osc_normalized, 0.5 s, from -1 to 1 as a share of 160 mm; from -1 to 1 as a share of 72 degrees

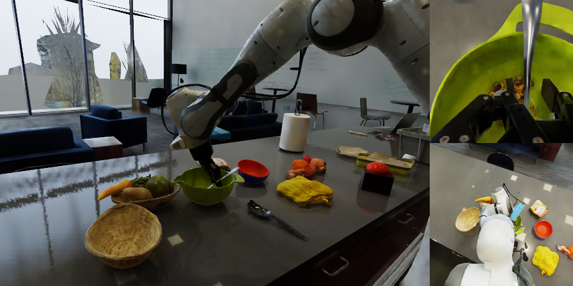R 611 85 70, -13 -42 -90, -97 23 4, 37. Camera -24 608 446, 75 -60 -27, -61 -79 5

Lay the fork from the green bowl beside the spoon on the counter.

[-0.008, 0.001, 0.002, 0.000, -0.002, -0.003, 1.00]
